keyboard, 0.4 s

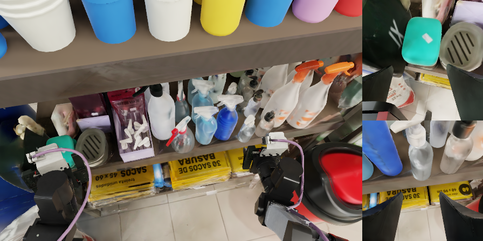R 251 739 312, -7 31 95, 100 1 7, 57. L -334 691 227, -46 35 81, 88 12 45, 86. Camera 816, 2 87 49, 100 -2 0

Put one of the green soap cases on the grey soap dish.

L> a1 f7 s6 k1 q1 l2
